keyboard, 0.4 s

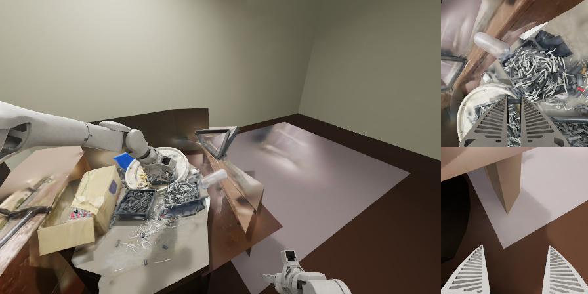R 242 850 390, -2 87 50, 100 2 0, 119. L -251 551 689, 16 86 49, -25 51 -82, 24. Base. Camera 698, 0 49 87, 100 0 0

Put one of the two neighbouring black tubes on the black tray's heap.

L> a119 f30 s10 k5 q31 l5 x4
